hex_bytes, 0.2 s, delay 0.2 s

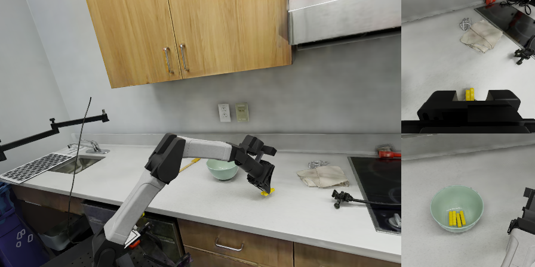R 179 525 727, 60 75 27, 51 -10 -86, 18. Camera 558, -5 32 95, 99 16 0

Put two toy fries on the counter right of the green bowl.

8068028027FF7F47FD905
